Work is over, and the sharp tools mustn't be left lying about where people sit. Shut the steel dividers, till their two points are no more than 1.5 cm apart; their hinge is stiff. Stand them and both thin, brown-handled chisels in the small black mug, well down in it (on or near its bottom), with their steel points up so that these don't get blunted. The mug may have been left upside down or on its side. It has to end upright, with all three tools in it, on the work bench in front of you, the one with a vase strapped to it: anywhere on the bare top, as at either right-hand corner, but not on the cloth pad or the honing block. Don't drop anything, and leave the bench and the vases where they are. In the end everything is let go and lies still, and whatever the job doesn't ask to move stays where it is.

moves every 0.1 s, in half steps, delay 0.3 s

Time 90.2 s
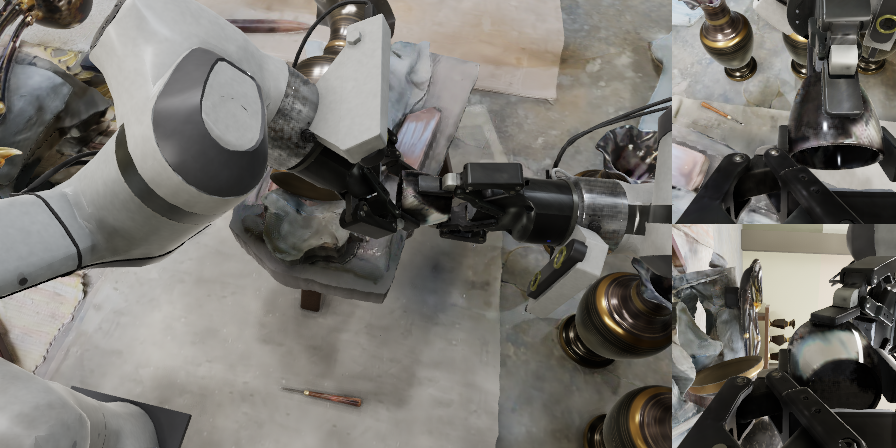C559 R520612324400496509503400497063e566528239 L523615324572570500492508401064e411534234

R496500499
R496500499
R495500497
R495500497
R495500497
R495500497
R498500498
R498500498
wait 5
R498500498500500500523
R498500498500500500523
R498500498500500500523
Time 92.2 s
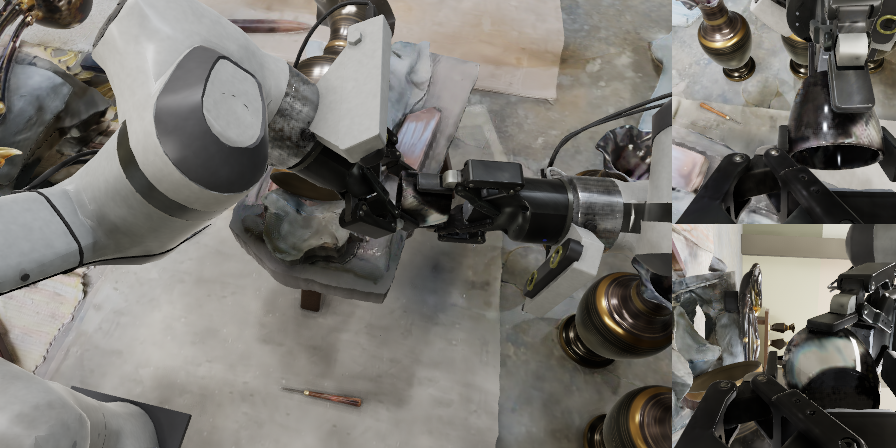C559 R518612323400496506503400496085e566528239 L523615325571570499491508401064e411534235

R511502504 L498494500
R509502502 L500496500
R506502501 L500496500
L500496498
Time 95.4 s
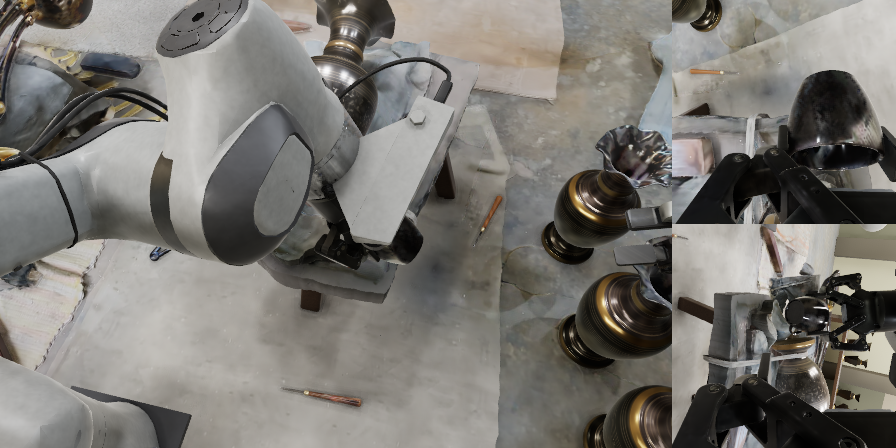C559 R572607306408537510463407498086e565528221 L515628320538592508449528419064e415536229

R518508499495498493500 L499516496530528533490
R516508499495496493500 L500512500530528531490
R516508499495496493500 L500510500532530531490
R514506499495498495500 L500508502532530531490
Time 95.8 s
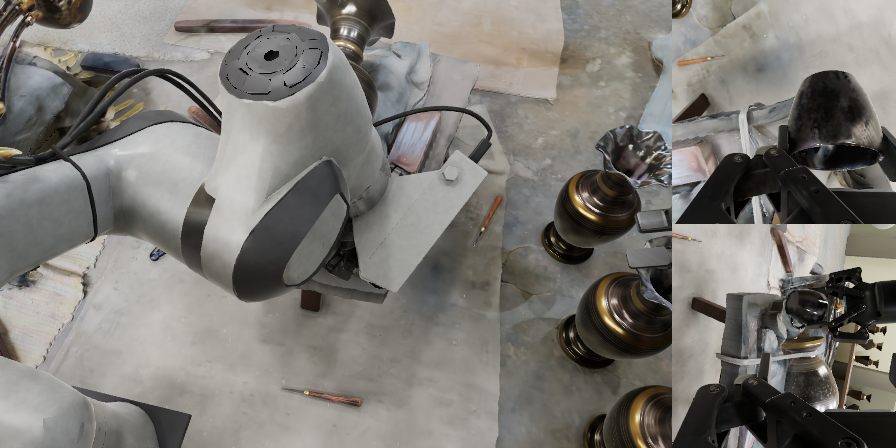C559 R573607306408539510461408499086e564528221 L513633319522596518432528432064e418538226

R511504502 L501506504532530529490
R507504503 L503502506534530528490
R503506504 L504500509536532528490
R500506502 L505496513538532528490
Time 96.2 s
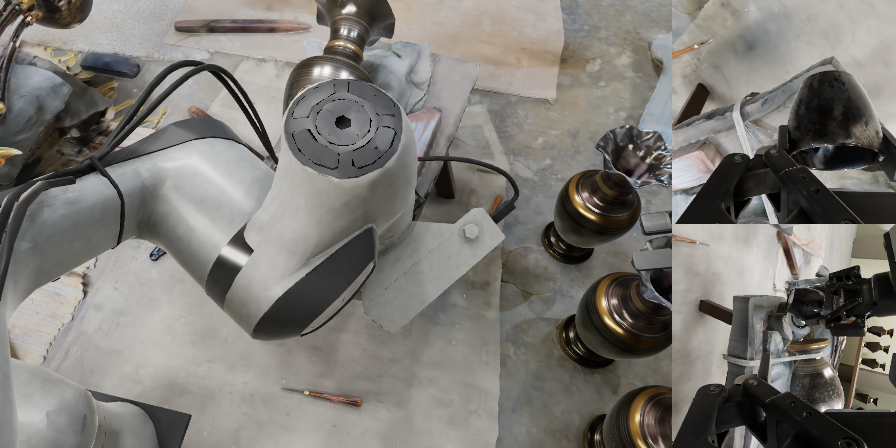C559 R575608306410542508458409500086e565528221 L512636318509595530419525447064e421541222

R498504502 L505494515537534526490
L503490518537534526490
L500490520539534525490
L500490520537534526490
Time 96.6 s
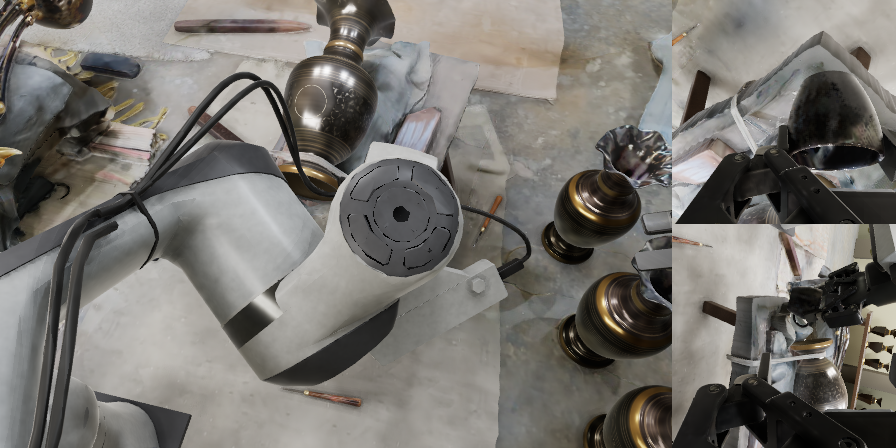C559 R575609306410542508458409501086e565528222 L510637319500589545410519461064e422545216

R498498500 L500488520537532524490
L501488518532530521490
L503488518528526517490
L505488513523522514490
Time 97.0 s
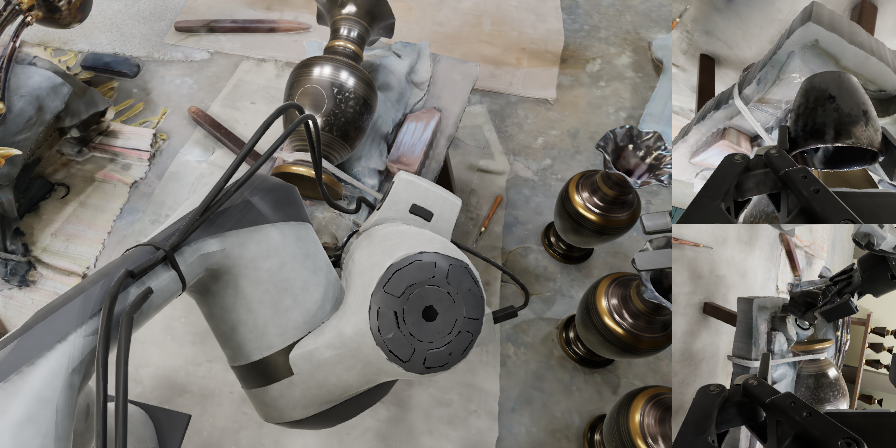C559 R575609306410542508458409501086e565528222 L509636321496580560404512477064e423550211

L508490511518520511490
L512492508511516506490
L513494506507514503490
L515494503502512502490
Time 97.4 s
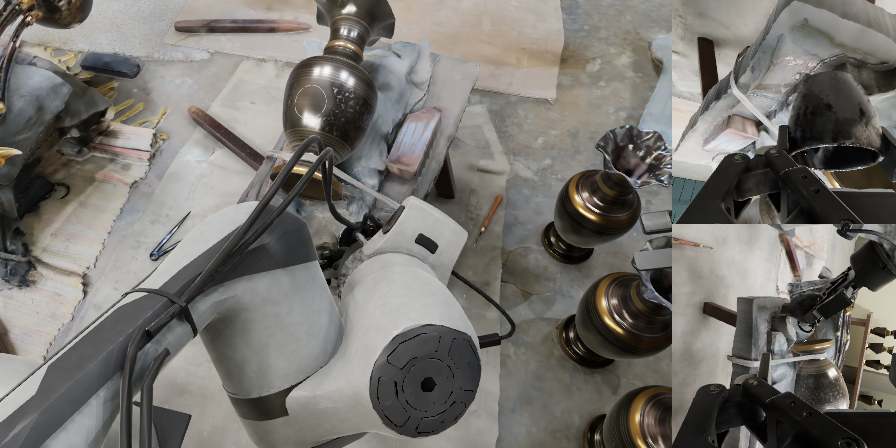C559 R575609306410542508458409501086e565528222 L508636322494572569401507485064e424555206

L516496501502510502490
L516496501502510502490
L514498499500508502490
L510498498
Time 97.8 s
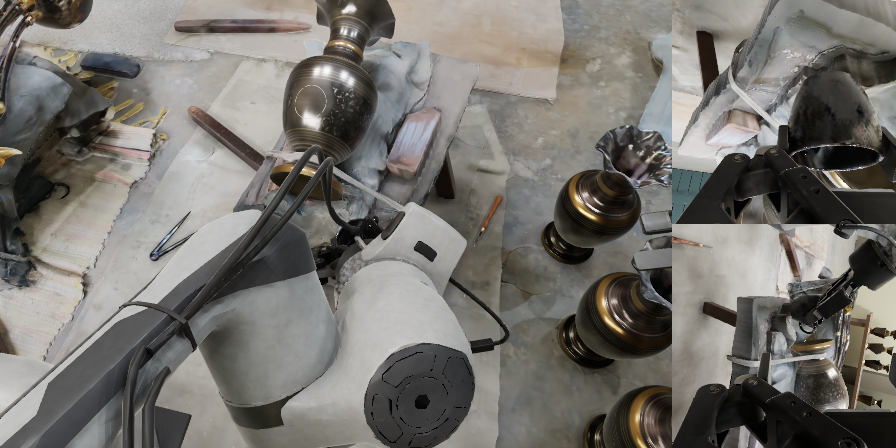C559 R575609306410542508458409501086e565528222 L508635323495571571401506488064e423556205

L506500499
L504500499
hold
hold
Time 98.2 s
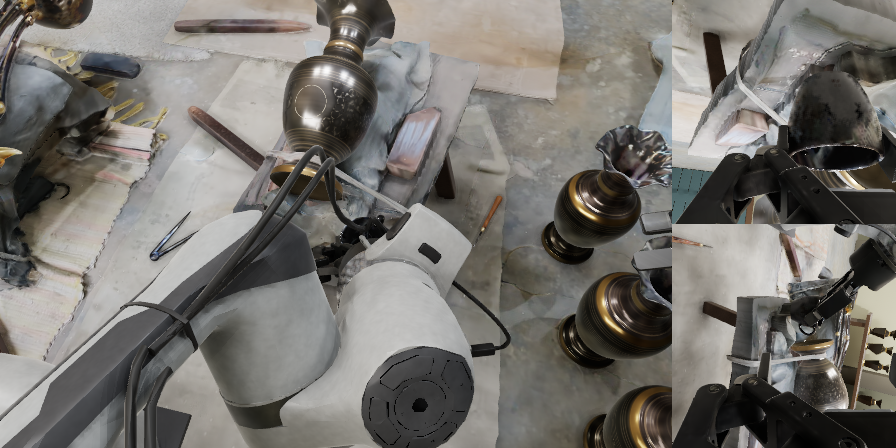C559 R575609306410542508458409501086e565528222 L509635323497570571401505491064e424556205

hold
hold
L504502497
hold
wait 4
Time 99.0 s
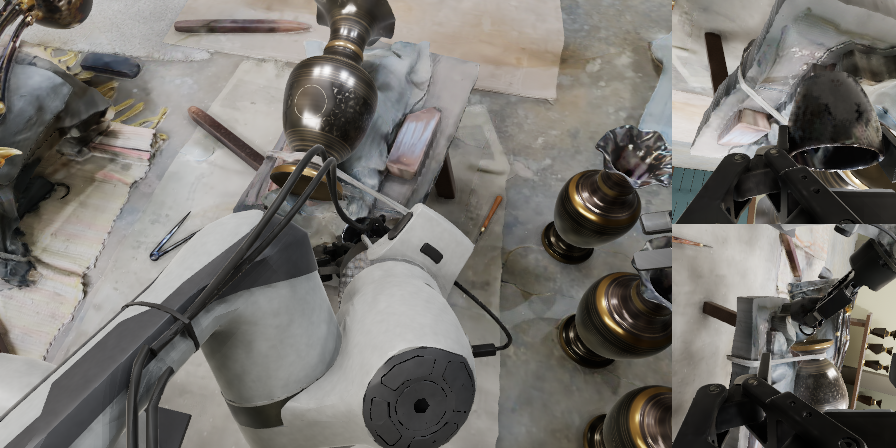C559 R575609306410542508458409501086e565528222 L509634323497570571400505491064e424556205

L500510502
L501516506
L505532515
L510546523
L511556524
L508556521
L507550515499498494490
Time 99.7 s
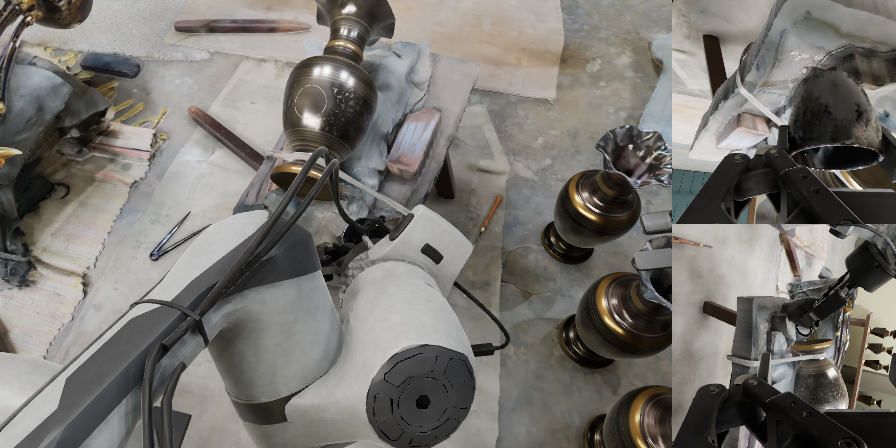C559 R575609306410542508458409501086e565528222 L510638325497570571400503492064e427556206

L507542505499498494490
L506534499499498494490
L504528497499498494490
L504524497499498494490
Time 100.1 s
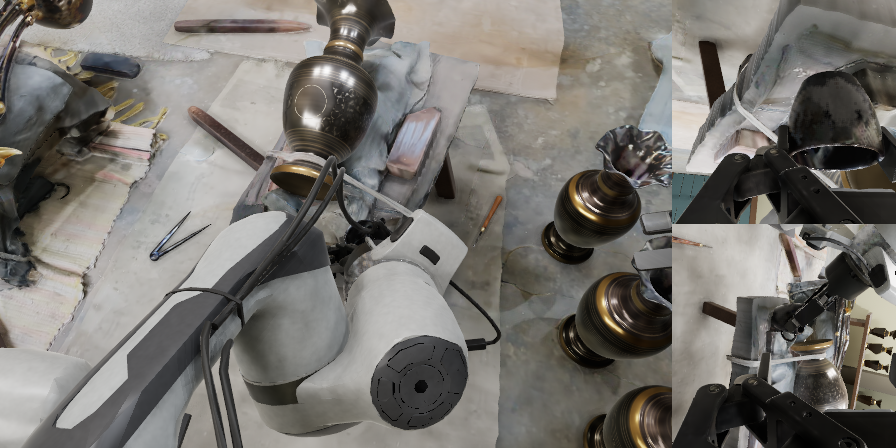C559 R575609306410542508458409501086e565528222 L510645328496570571400503492064e434556208

L502522498499496494490
L500524498499496494490
L502520498499496494490
L502516498499498492490
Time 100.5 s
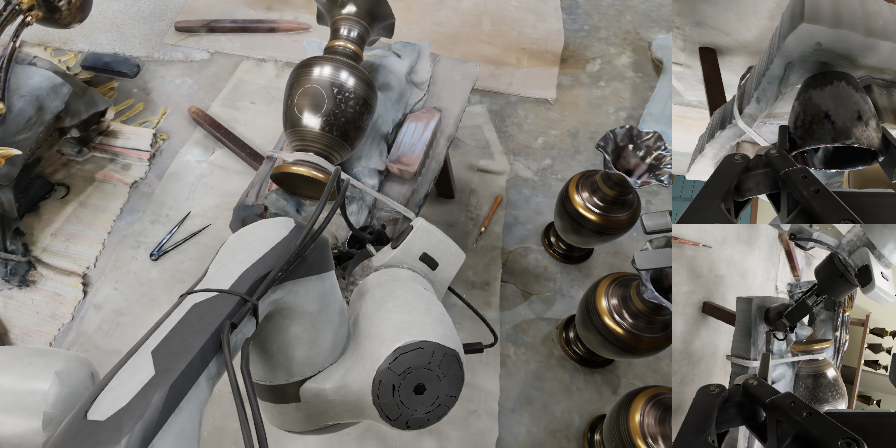C559 R575609306410542508458409501086e565528222 L511649328496570571400502492064e437556209

L501512496499498492490
L501510496499498494490
L499510496499498494490
L499510496499498494490
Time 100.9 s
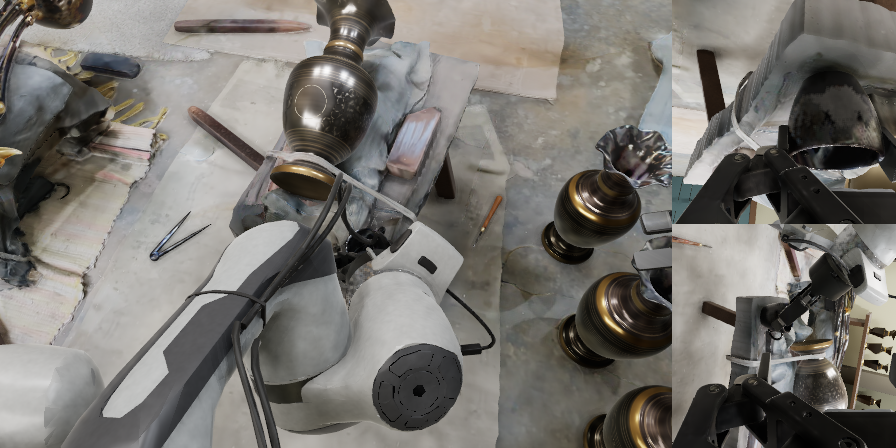C559 R575609306410542508458409501086e565528222 L511651329496570571400503492064e438556209

L499510496499498494490
L499510496499498494490
L499510496499498494490
L499510496
L499510494
L499510494
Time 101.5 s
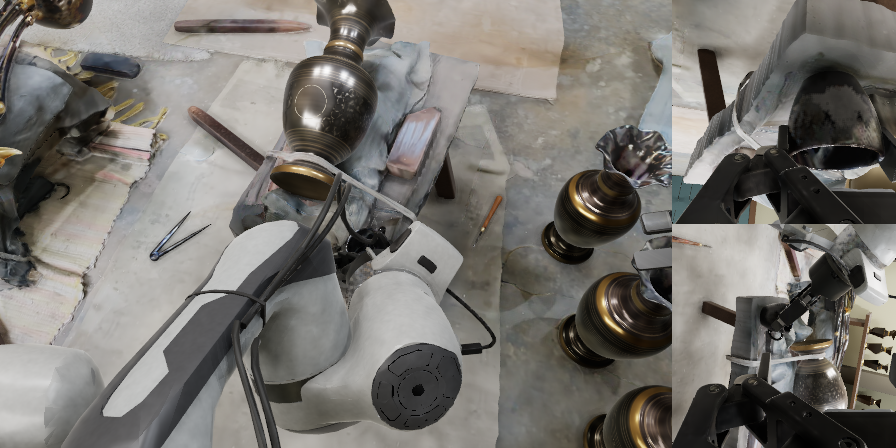C559 R575609306410542508458409500086e565528222 L511651329496570571400504491064e438556209

L499510494
L499510494
L499510494
L499510494
L499510494500500498514
L499510494500500498514
L499510494500500498514
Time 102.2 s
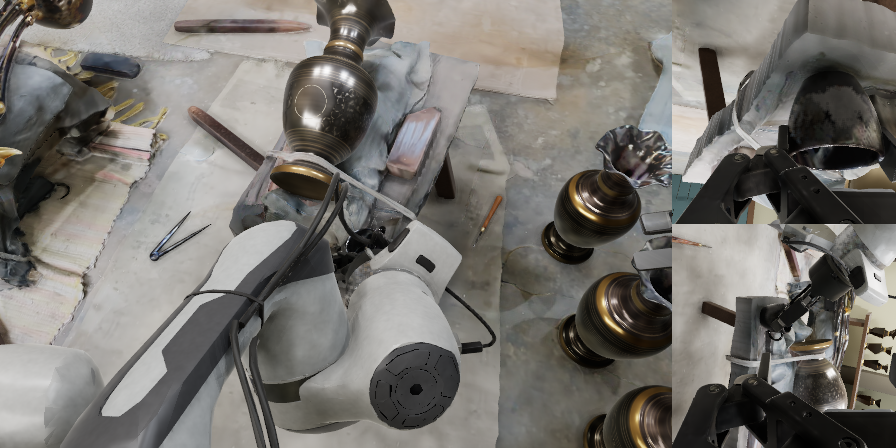C559 R575609306409542508458409500086e565528222 L511651329497570571401504491064e438556209

L499508496500500498508
L496502499
L496498501
L496496501
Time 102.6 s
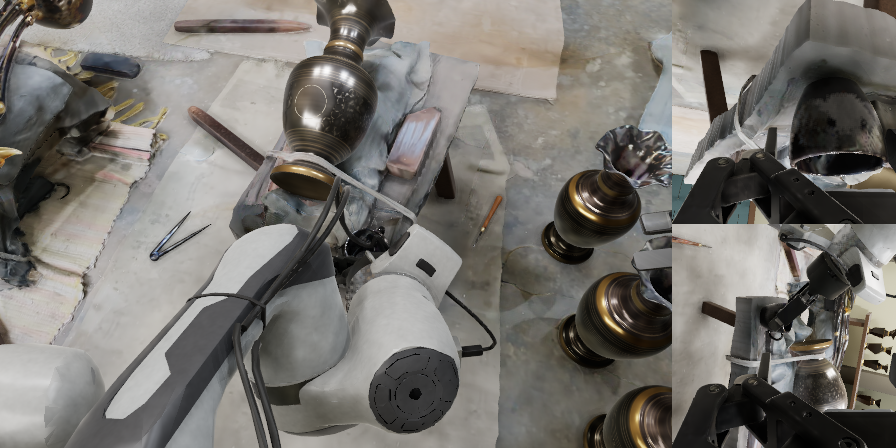C559 R575609306409542508458409500086e565528222 L511652328497570571400505491078e439556209

L498496500
L500496500
L500496500
L500496500
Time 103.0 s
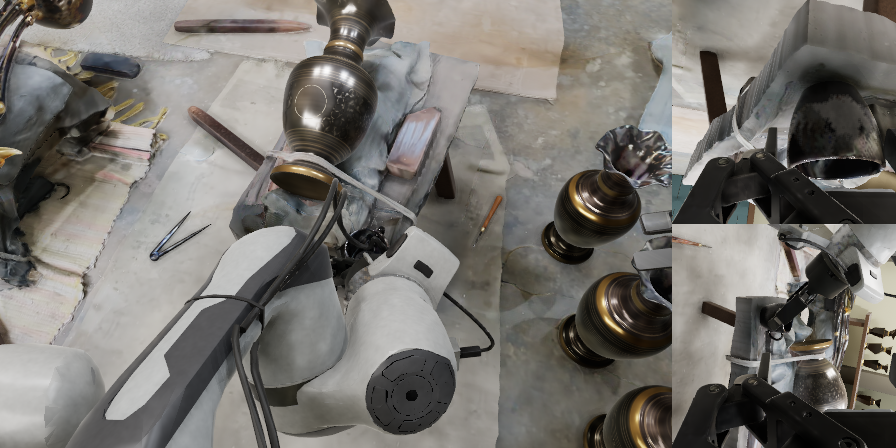C559 R575609306409542508458409500086e565528222 L511652328497570571401505491078e438556209

L500496500
hold
L499490496
L501484492
L499468486
L498458480
L491442473
L488428470499502506500
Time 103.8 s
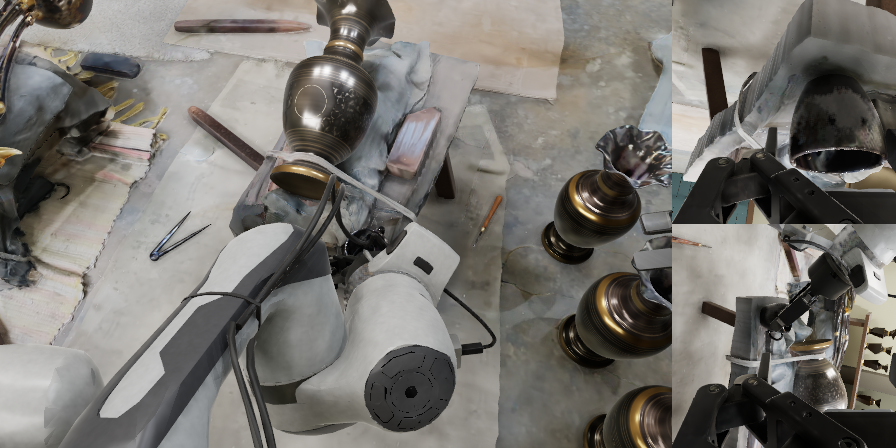C559 R575609306409542508458409500086e565528222 L512650328499570571401508491078e436555208

L477420472495506507500
L465418474491510508500
L446428482485514509500
L428442487479518510500
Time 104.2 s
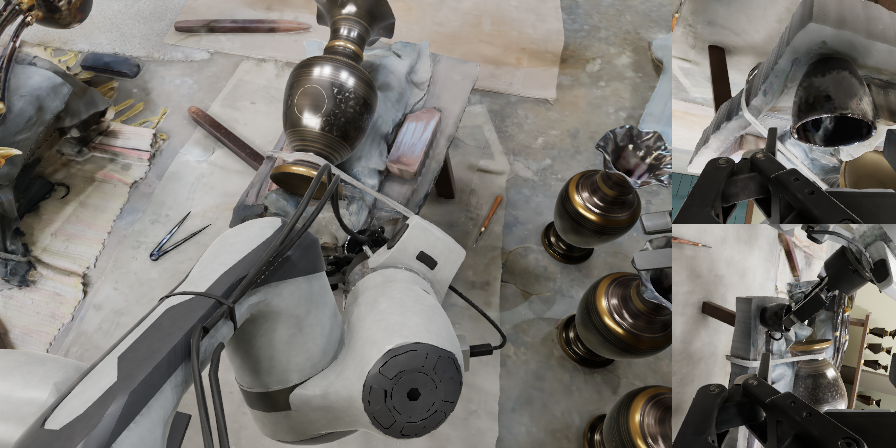C559 R575609306409542508458409500086e565528222 L511642324499572569401508491078e428554208

L412460496472522511500
L402472498467524510500
L422486498473520509500
L420490496473522507500
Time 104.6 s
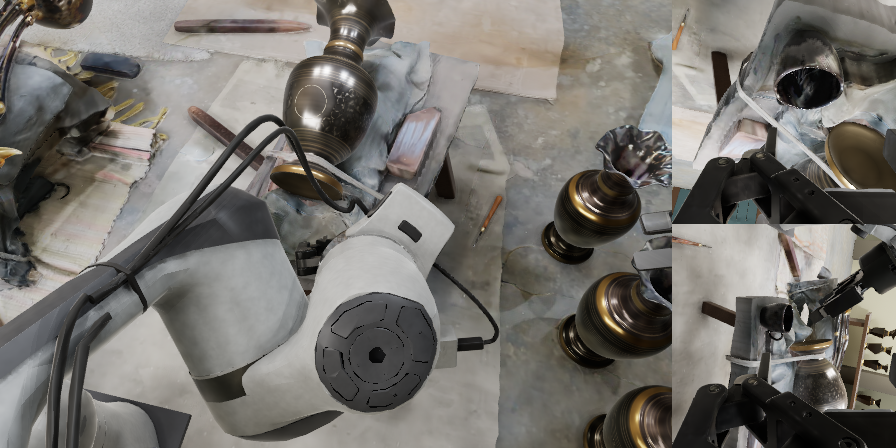C559 R575609306409542508458409500086e565528222 L504632323503579562400506497078e415550210

L416490497471524507500
L424488498475520507500
L418486497475522507500
L412484496473522507500
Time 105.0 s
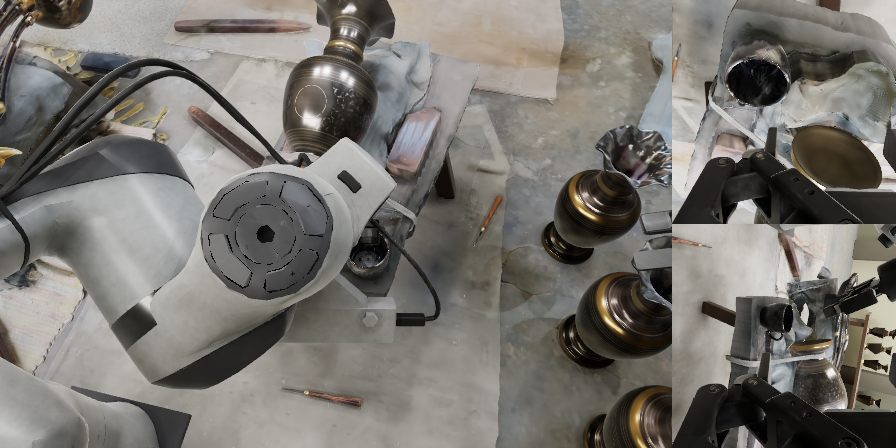C559 R575609306409542508458409500086e565528222 L492630324505588548400503505078e403547215

L416484495475522507500
L412482498474522505500
L408484499474522505500
L408484499477520506500
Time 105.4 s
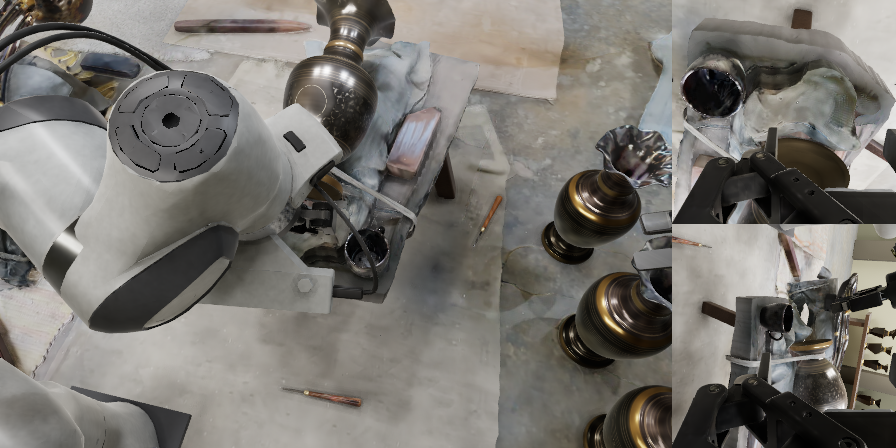C559 R575609306409542508458409500086e565528222 L480629325507594533401503513078e396546217

L402490510477520508500e495508493
L398496521477520510500
L403498526480518512500
L409506537480516514504
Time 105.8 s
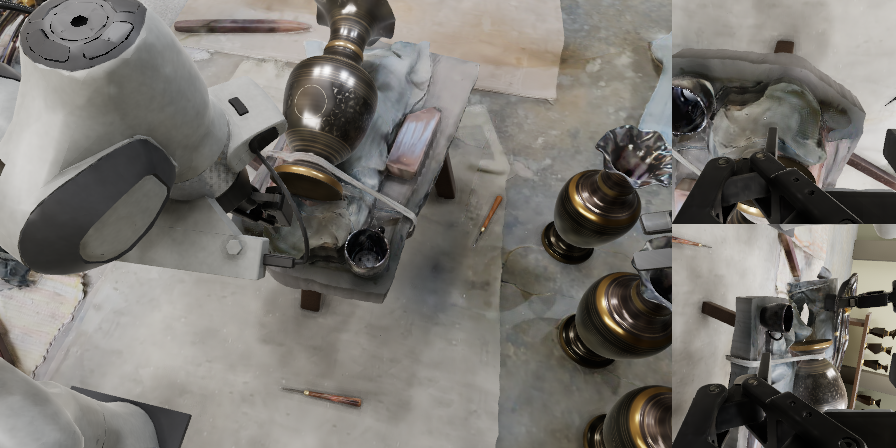C559 R575609306409542508458409500086e565528222 L468629325509598518402505520078e393547218

L415514546478516514500
L427516548478516514500
L435526557478514514500
L441534564479514516500
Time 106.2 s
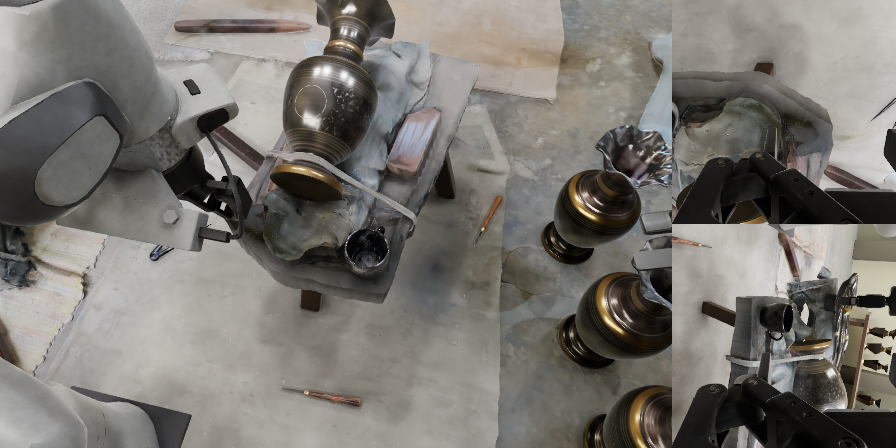C559 R575609306409542508458409500086e565528222 L456631329507599508404505526083e394544221

L444540569479514516500
L445546577483516515500
L448552581484516513500
L448554583484514513500
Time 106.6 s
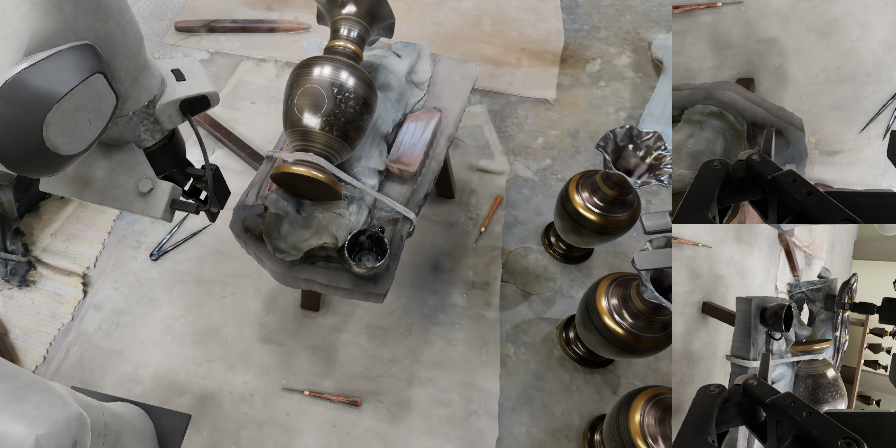C559 R575609306409542508458409500086e565528222 L448637335503600498405503530082e400537232

L459538564488512510500
L457538567490512510500
L454540570490514510500
L447546575490516510500
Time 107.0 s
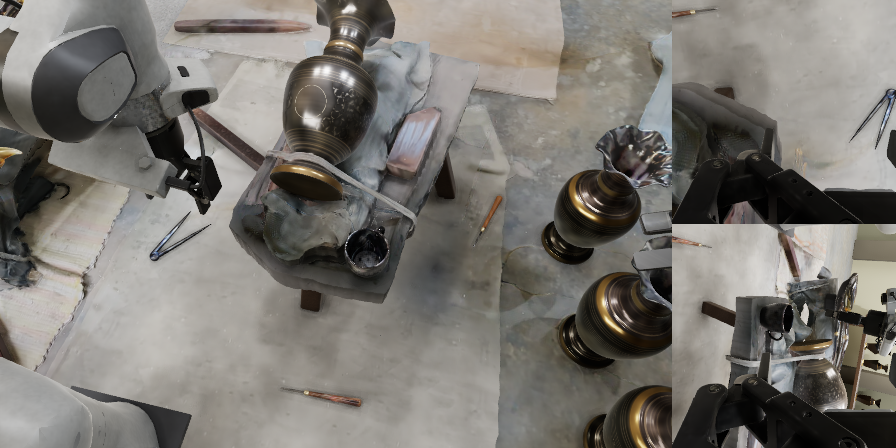C559 R575609306409542508458409500086e565528222 L442646344499599490406502534082e406530248

L456534561492514510500
L455540563494514509500
L451544566494514509500
L446550571491516508500
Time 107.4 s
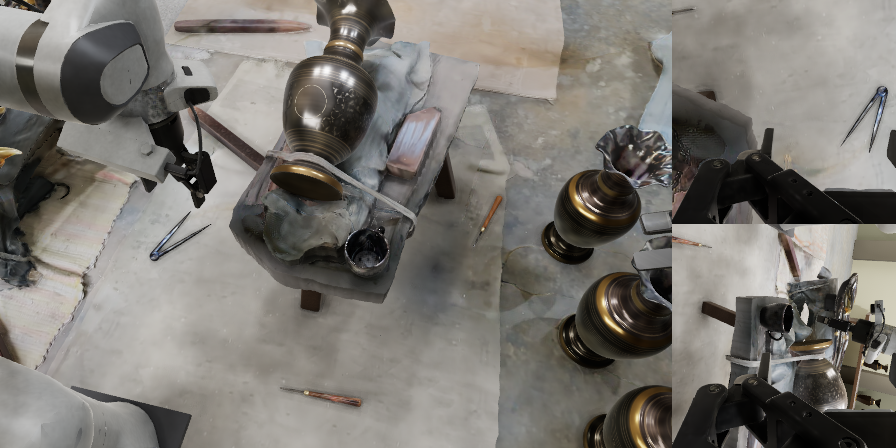C559 R575609306409542508458409500086e565528222 L437653352495599485407501537082e411528262

L454536557493514507500
L454544557493514507500
L454550557493516507500
L452558560493518507500
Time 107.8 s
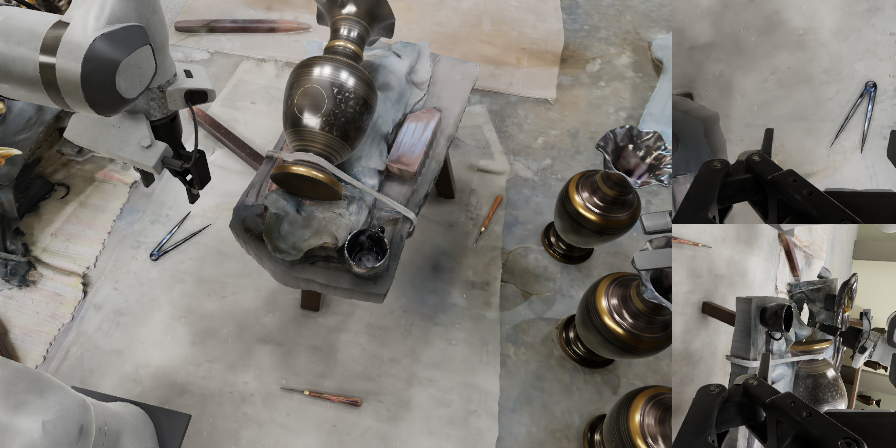C559 R575609306409542508458409500086e565528222 L431661359492598482409500541082e415528276

L450570560493520507500
L452578558491520508500
L455580555491520508500
L460584550491520508505
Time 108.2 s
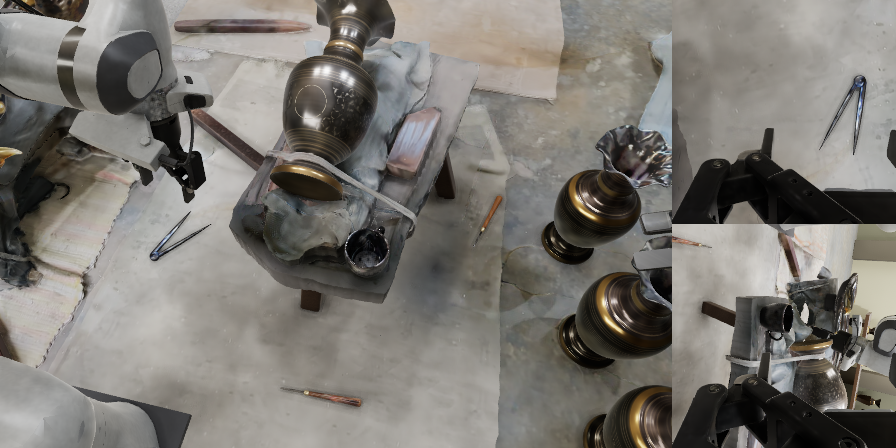C559 R575609306409542508458409500086e565528222 L427669365489597480411500545082e418530287

L464586547493522505505
L465588543493522505500
L472562536495518505500
L472560534495518505500
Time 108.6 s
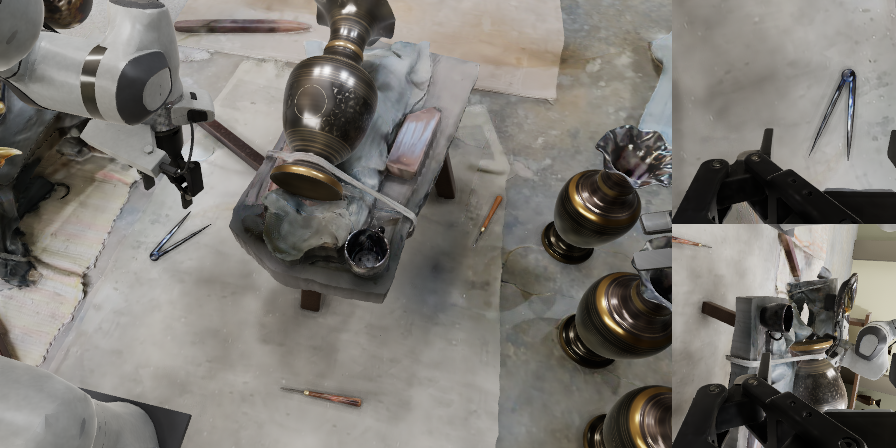C559 R575609306409542508458409500086e565528222 L423682370486596477414499550087e421536301

L474558533494518503500
L473556531496518503500
L476544527496516503500
L478538524496516503500
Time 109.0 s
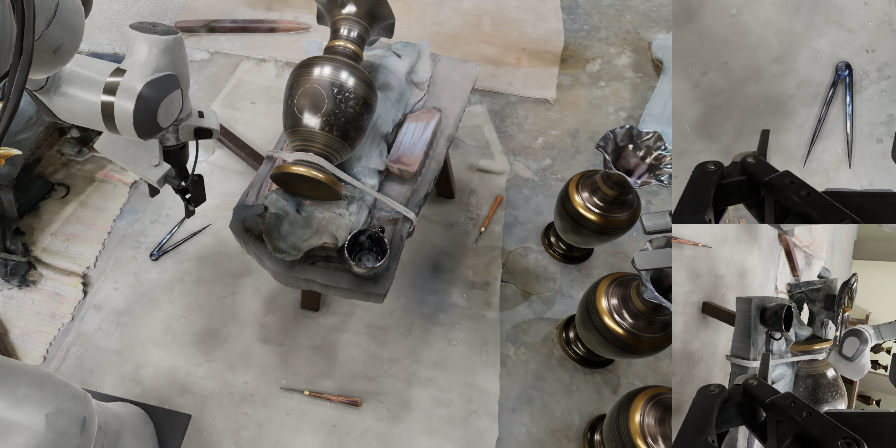C559 R575609306409542508458409500086e565528222 L420693373483595475416499555087e424542312

L480532524496514503500
L482526524498514500500
L482522522498514500500
L483518519498512500500
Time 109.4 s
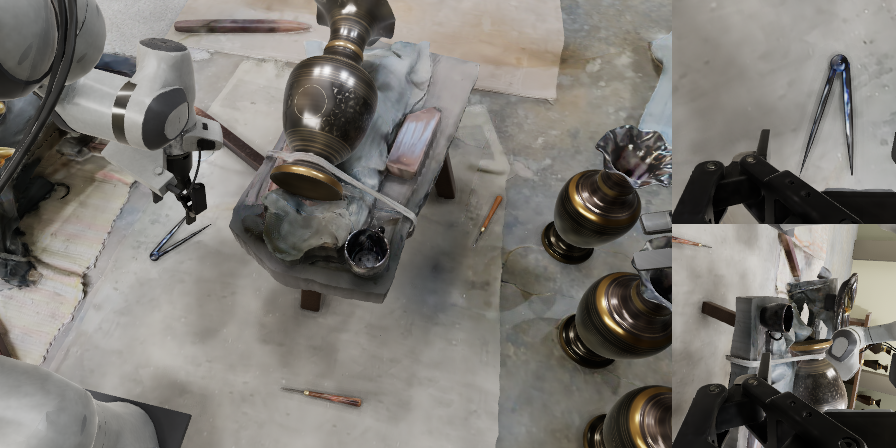C559 R575609306409542508458409500086e565528222 L418702375481595474419500558087e425547318

L485510517498512500500
L487508517498512502500
L487508517498512502500
L487510517498510500500
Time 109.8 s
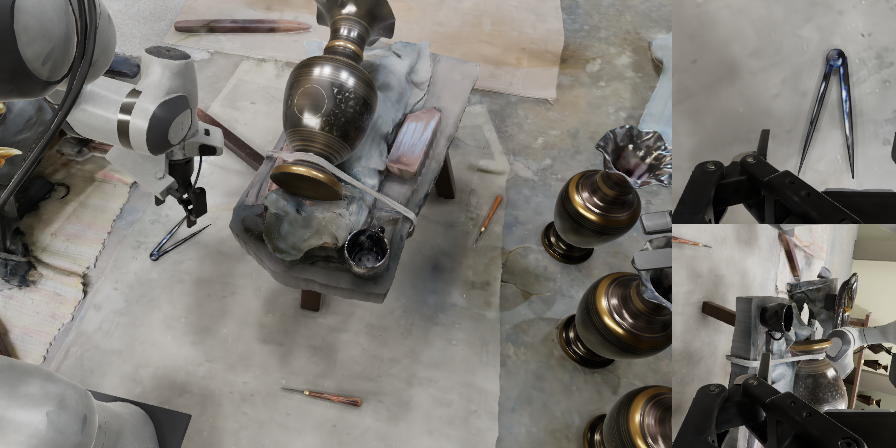C559 R575609306409542508458409501086e565528222 L418705375480594474420500560087e426550321

L487508517498510500500
L489504516500510500500
L488500514500510500500
L490496512500508500500
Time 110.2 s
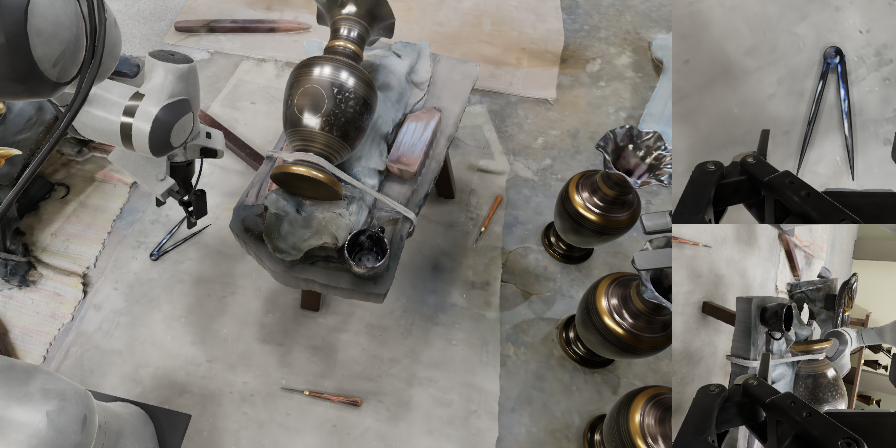C559 R575609306410542508458409501086e565528222 L417707376479594473421500561087e426551323

L490492512500508500500
L490492512500508500500
L490492512500508500500
L491492508498506500500
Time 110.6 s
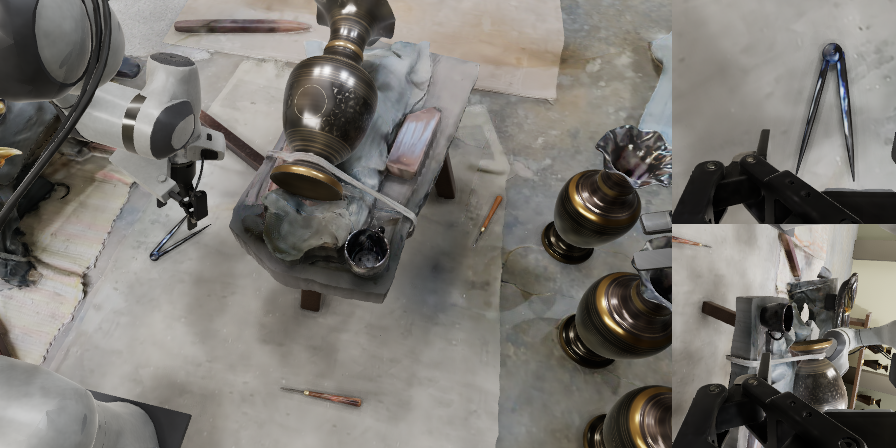C559 R575609306410542508458409501086e565528222 L417708376479594474421500561087e426552324

L495494505
L498496500
L501496496
L503498493
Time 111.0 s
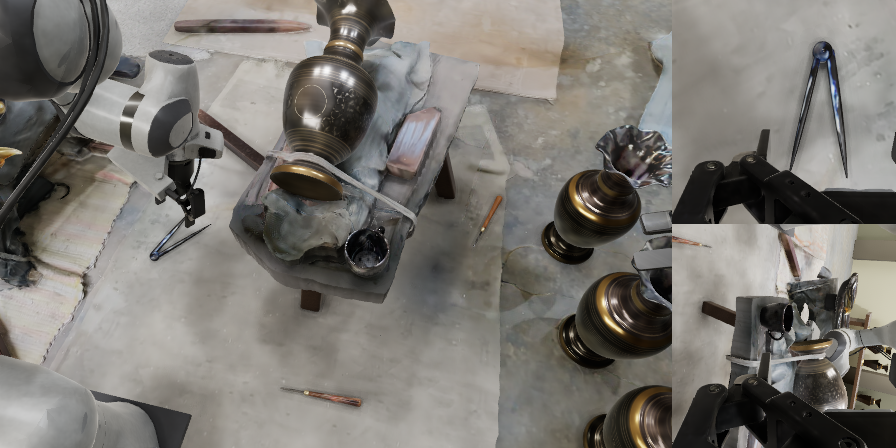C559 R575609306410542508458409501086e565528222 L415707378478594475423499564087e425552324

L503498495
L502498498
hold
hold
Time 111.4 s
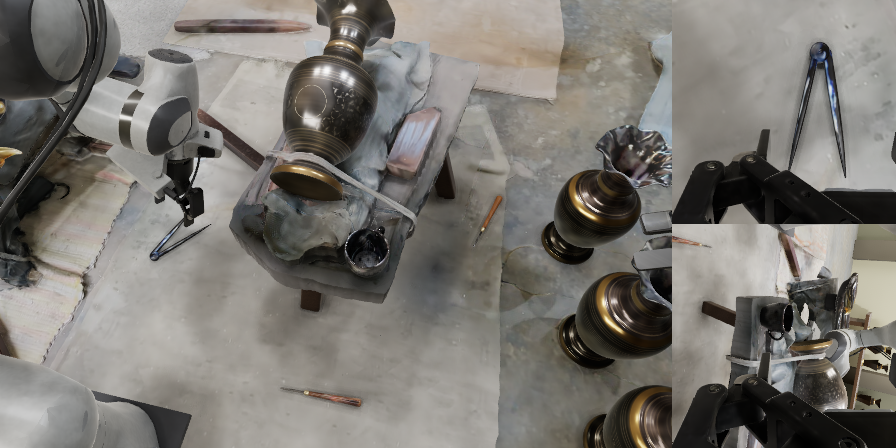C559 R575609306410542508458409501086e565528222 L416707378478594474423500564087e425552324

hold
hold
hold
hold
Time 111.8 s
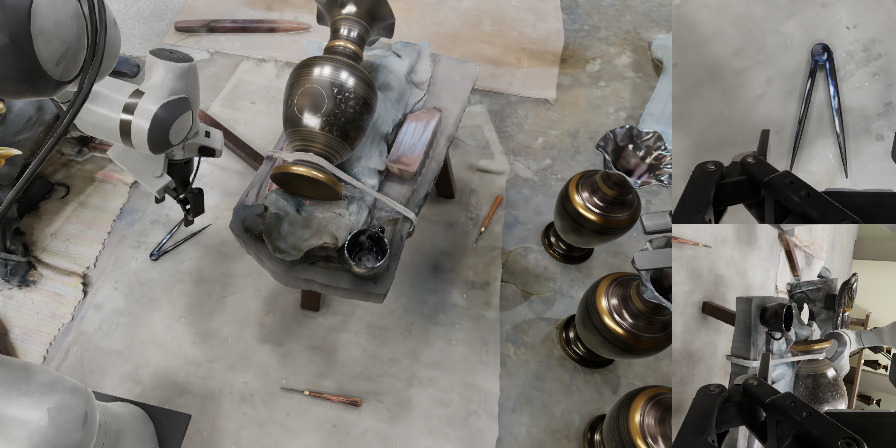C559 R575609306410542508458409501086e565528222 L415707378478594473423500564087e425553324

L500508498
L497516496
L492536491502502500484
L488554488502502500484
L488550492502502500487
L488552492502502500489
L491548496504502499492
L492546499504502499492
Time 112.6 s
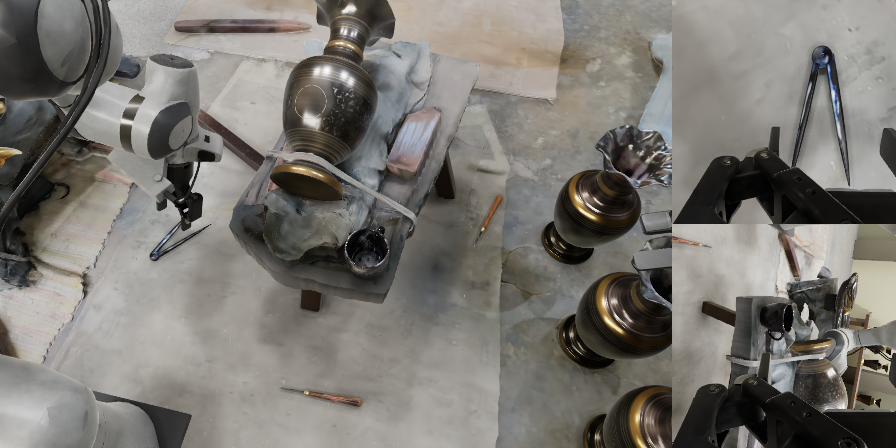C559 R575609306410542508458409501086e565528222 L414711376478594473423501564071e425554326

L492542501
L495532505
L495528507
L496524509
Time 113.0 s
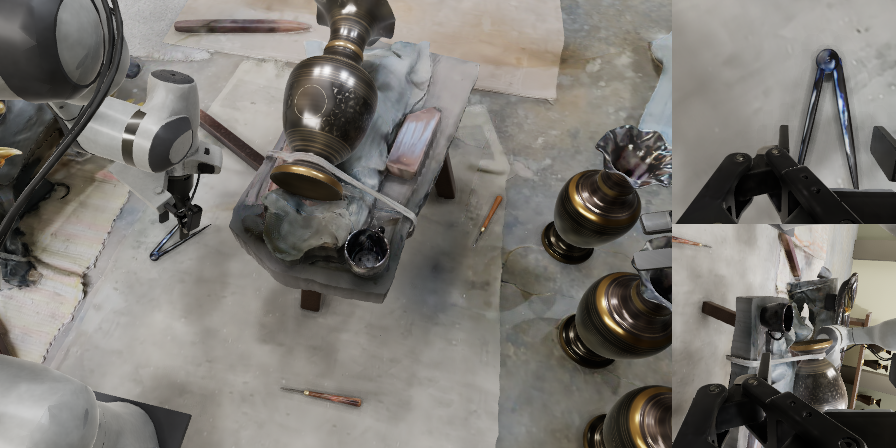C559 R575609306410542508458409501086e565528222 L413717374478594472424501564063e425557329

L495526507
L495528507
L495524507
L495522507
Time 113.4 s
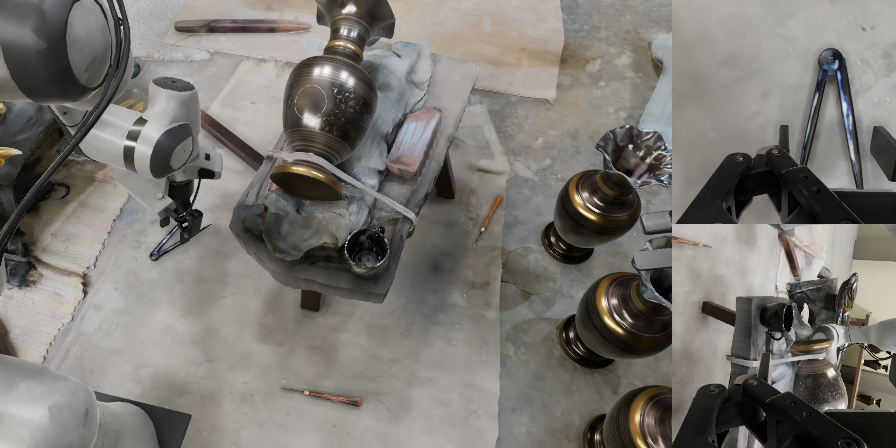C559 R575609306410542508458409501086e565528222 L413720374478594472424501565063e426560330

L495520507
L498516509
L498514509
L498512509
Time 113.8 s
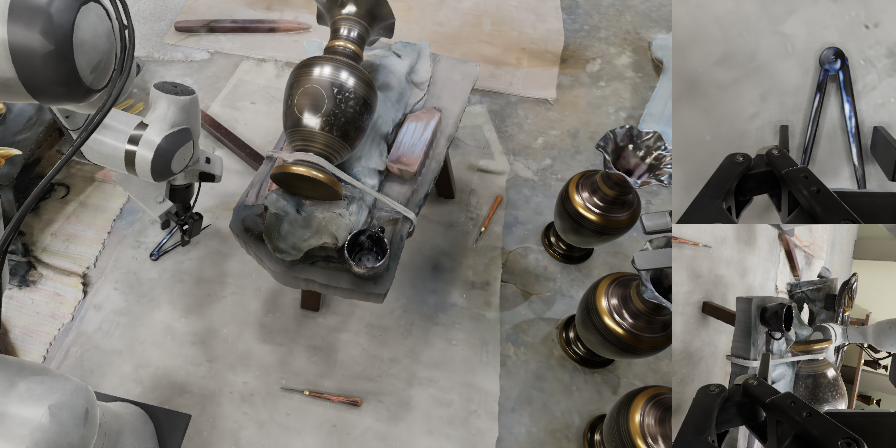C559 R575609306410542508458409501086e565528222 L413722374478593472424501565063e426561331

L498510509
L497510507
L497508505
L496506503
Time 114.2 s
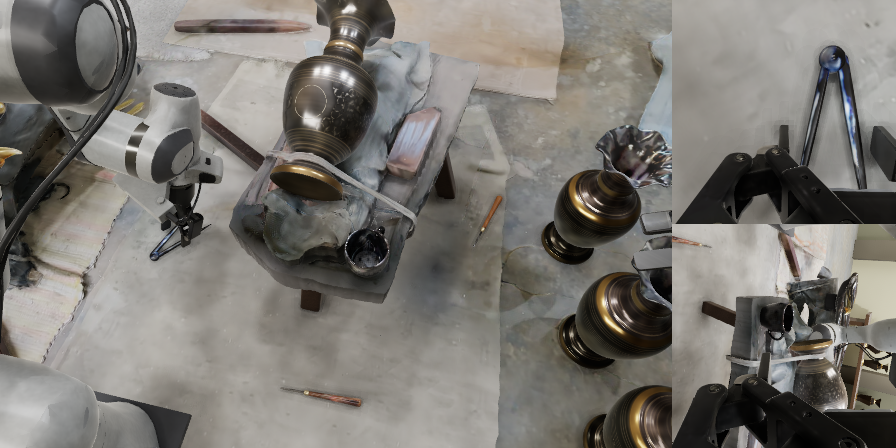C559 R575609306410542508458409501086e565528222 L413722375478594473424501565063e426561332

L496502501
L498500500
hold
hold
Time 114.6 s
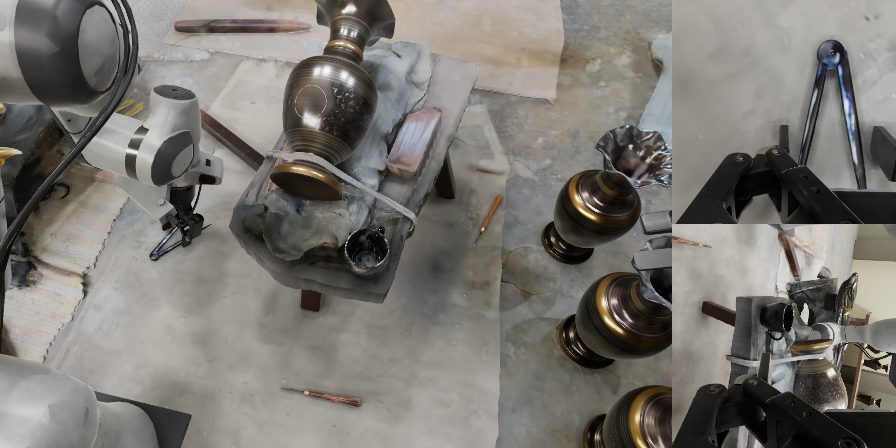C559 R575609306410542508458409501086e565528222 L413724375478594474424500565063e426562332

L498496500500500500488
L500494502500500500488
L500494502500502500484
L502492502500502500493
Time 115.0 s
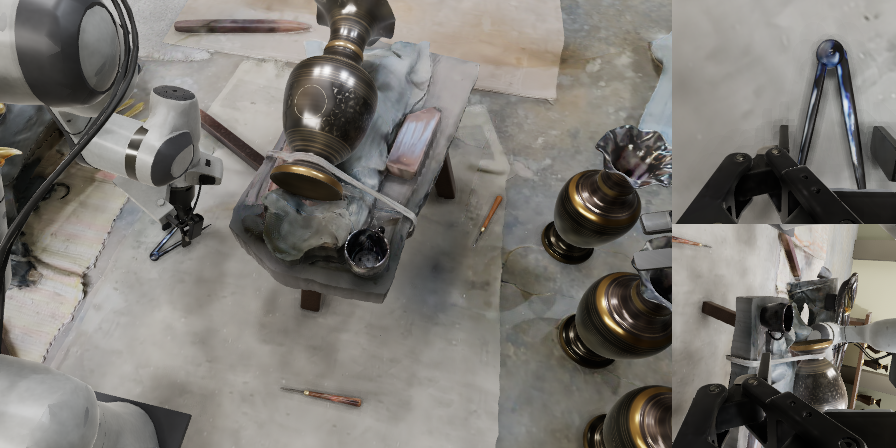C559 R575609306410542508458409501086e565528222 L412724375478594474424500565056e426562332

L502492500500500500485
L502494500500500500491
L502494500500500500493
L504494497
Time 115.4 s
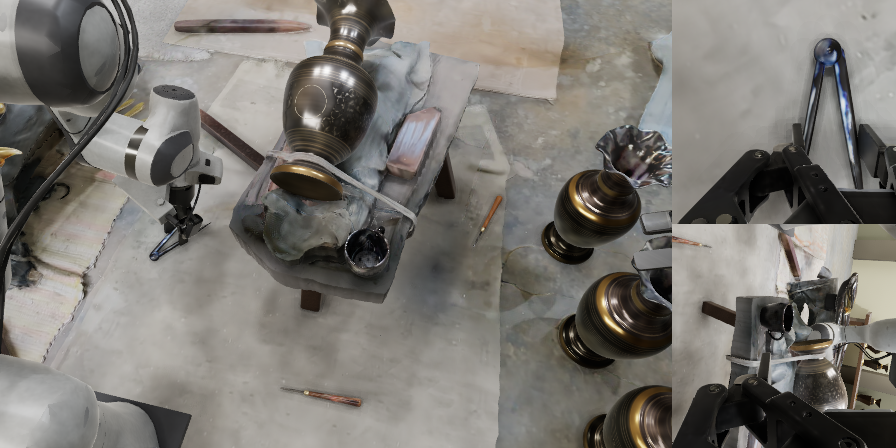C559 R575609306410542508458409501086e565528222 L412723376478594474424500565038e426562332

L504494497
L504494497
L504494497
L504494497
